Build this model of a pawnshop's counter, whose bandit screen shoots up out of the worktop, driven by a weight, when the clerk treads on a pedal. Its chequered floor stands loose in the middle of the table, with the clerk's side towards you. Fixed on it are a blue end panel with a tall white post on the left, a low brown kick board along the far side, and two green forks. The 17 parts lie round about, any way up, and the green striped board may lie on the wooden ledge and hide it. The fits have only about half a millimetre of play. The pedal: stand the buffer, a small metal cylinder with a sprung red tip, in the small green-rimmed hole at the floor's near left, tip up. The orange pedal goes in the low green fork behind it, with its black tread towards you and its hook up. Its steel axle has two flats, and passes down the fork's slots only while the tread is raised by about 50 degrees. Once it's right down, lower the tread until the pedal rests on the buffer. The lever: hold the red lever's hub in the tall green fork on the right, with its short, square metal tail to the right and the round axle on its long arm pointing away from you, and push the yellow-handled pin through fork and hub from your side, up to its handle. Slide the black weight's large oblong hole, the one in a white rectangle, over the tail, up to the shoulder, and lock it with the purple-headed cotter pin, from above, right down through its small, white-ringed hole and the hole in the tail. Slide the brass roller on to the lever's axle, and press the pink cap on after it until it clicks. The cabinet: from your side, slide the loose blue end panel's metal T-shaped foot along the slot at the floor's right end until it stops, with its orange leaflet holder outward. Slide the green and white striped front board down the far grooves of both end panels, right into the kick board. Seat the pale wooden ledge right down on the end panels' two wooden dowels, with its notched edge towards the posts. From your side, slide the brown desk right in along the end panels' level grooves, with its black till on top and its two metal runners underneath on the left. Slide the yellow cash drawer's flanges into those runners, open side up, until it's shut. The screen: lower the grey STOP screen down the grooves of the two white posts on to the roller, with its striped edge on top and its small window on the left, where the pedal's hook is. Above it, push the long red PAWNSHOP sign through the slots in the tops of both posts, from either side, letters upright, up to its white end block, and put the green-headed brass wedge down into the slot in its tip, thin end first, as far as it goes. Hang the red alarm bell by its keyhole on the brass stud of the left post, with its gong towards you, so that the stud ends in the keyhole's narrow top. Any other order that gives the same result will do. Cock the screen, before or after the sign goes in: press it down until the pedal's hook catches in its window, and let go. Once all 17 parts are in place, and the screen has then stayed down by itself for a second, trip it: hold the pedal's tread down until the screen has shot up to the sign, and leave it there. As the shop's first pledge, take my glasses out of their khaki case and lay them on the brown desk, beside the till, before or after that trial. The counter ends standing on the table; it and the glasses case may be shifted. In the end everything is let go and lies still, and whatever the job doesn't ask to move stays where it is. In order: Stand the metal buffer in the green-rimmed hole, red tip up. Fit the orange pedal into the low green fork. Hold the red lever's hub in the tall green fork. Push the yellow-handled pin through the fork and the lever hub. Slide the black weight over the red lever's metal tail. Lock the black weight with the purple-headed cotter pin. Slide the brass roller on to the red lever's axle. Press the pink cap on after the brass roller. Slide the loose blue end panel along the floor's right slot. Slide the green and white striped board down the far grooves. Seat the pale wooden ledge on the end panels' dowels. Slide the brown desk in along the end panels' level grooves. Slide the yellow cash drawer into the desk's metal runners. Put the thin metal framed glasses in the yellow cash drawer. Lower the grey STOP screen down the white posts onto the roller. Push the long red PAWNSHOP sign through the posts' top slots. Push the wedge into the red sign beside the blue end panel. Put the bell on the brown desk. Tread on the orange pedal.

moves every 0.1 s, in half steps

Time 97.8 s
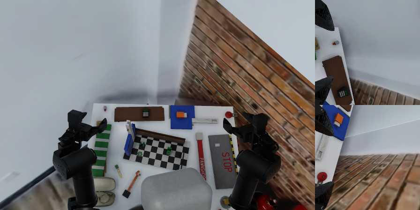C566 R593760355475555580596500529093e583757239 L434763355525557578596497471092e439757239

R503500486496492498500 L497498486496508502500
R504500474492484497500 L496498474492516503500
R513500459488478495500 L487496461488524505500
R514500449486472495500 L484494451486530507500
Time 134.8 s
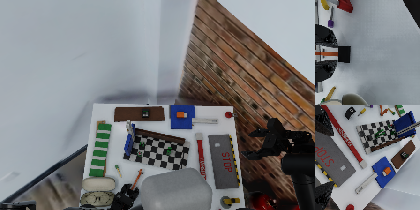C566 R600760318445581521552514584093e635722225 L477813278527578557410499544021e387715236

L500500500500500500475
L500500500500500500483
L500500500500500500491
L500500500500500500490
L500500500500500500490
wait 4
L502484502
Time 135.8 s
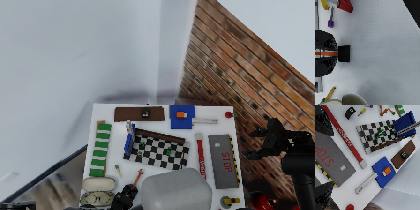C566 R600760318445581521552514584093e635722225 L478812277527578556410500544010e387714236

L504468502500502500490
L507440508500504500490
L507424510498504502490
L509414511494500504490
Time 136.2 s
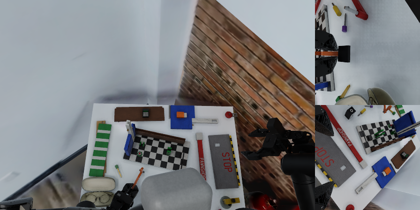C566 R600760318445581521552514584093e635722225 L479801278527580554411499545010e385709237

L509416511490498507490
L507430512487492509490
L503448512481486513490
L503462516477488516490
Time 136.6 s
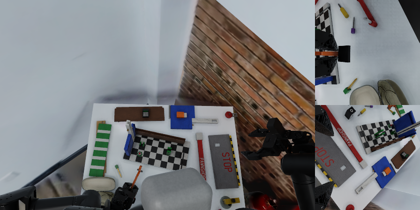C566 R600760318445581521552514584093e635722225 L478790277515590542408497539010e386710243

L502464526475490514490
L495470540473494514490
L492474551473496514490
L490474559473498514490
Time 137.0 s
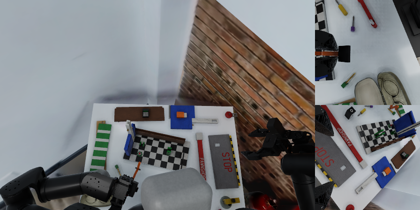C566 R600760318445581521552514584093e635722225 L477786280504597522407496536010e391715255

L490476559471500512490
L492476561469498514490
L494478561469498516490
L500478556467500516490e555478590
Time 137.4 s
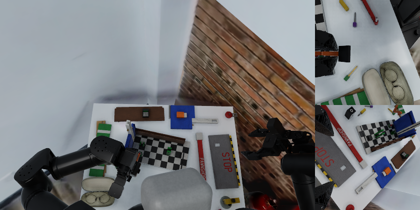C566 R600760318445581521552514584093e635722225 L475780290493600494408496538010e402716272

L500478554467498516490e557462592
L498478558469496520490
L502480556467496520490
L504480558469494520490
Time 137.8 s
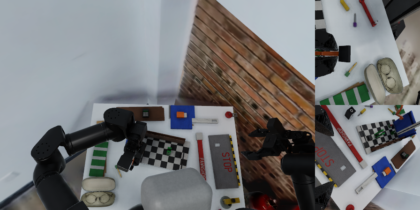C566 R600760318445581521552514584093e635722225 L477775299482594470408495538010e415707289

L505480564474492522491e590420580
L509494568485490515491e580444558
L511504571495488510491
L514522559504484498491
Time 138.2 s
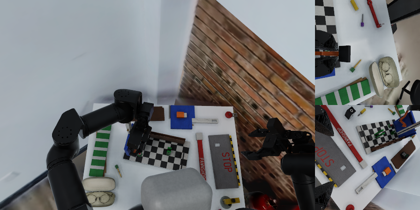C566 R600760318445581521552514584093e635722225 L479773310477588459406491533010e428698300

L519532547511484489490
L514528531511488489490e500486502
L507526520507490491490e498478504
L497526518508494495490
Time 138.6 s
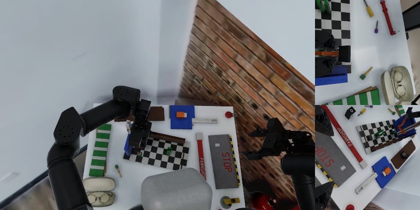C566 R600760318445581521552514584093e635722225 L483779318488593465403497524010e429697300

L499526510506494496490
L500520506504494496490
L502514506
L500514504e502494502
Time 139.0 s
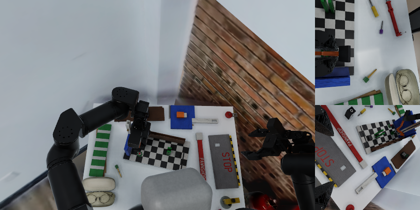C566 R600760318445581521552514584093e635722225 L484783319492594467402499521010e428698300

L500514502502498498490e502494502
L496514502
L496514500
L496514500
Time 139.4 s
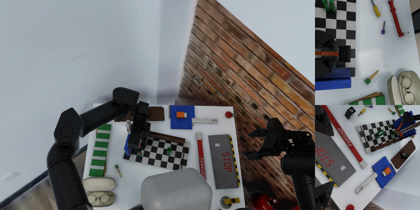C566 R600760318445581521552514584093e635722225 L484785320493594468402499521010e429697300

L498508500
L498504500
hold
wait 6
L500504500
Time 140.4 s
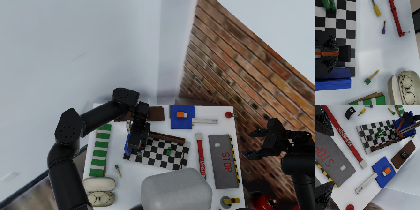C566 R600760318445581521552514584093e635722225 L484786320492594468402499521010e429698300

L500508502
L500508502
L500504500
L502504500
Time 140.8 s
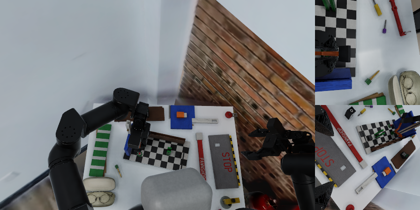C566 R600760318445581521552514584093e635722225 L484787320492594468402499521010e429699300

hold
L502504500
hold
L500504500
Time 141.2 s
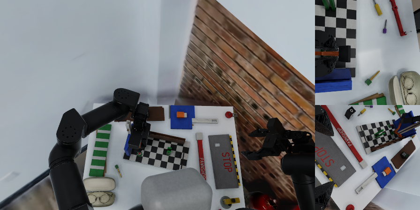C566 R600760318445581521552514584093e635722225 L484788320492594467402499521010e430699300

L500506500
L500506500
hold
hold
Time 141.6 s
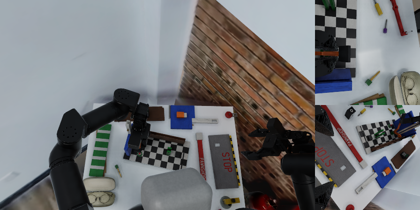C566 R600760318445581521552514584093e635722225 L484789320492594467402499521010e430699300

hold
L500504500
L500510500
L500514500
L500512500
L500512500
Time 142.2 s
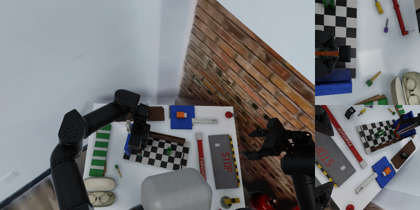C566 R600760318445581521552514584093e635722225 L484791320492594468402499521010e430701300

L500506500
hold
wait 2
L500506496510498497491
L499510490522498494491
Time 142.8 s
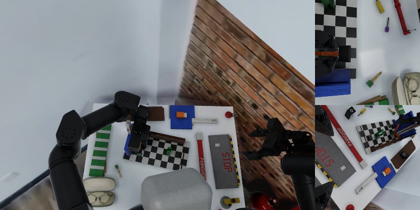C566 R600760318445581521552514584093e635722225 L484792319493596472402499521009e427701299

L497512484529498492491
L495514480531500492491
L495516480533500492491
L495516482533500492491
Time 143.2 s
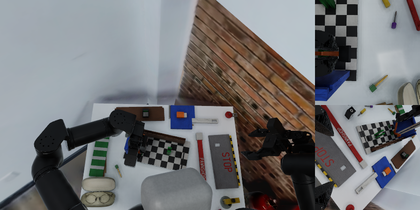C566 R600760318445581521552514584093e635722225 L483795316499600495402500521009e413701291

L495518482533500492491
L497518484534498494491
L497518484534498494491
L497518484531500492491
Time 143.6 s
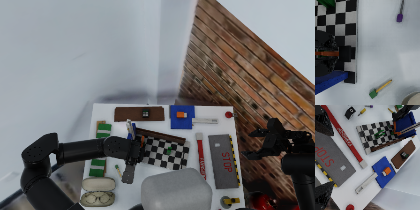C566 R600760318445581521552514584093e635722225 L483799314504598520402499521009e404705281

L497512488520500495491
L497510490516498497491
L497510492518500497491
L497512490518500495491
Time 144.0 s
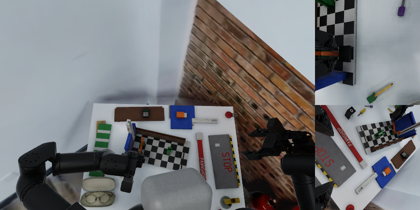C566 R600760318445581521552514584093e635722225 L482802313507594534402499521009e400708276

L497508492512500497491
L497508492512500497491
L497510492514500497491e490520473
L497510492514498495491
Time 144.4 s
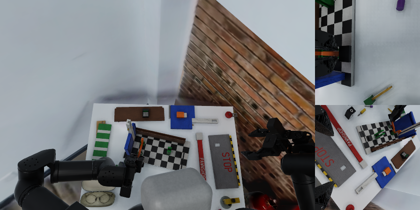C566 R600760318445581521552514584093e635722225 L482804313509590544402499521010e398711272

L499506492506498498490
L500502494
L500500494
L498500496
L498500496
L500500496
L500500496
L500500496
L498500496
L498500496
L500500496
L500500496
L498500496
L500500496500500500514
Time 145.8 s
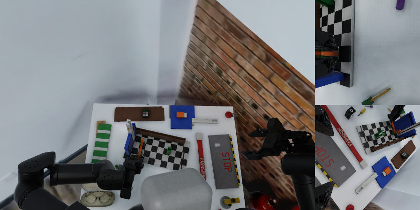C566 R600760318445581521552514584093e635722225 L482804313509589545402500520010e398712270

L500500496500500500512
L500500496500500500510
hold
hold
